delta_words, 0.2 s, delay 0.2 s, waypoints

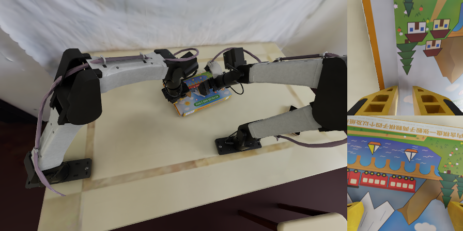R 222 514 435, -29 85 45, 83 -2 56, 94. L 64 517 343, 23 97 12, 88 -26 41, 15. Camera 567, 8 89 44, 100 -8 0

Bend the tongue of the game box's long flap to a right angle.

R down 12 near 12 tipnear 3 ccw 1 tipright 1 open 1 L left 1 down 3 tipnear 1 close 1
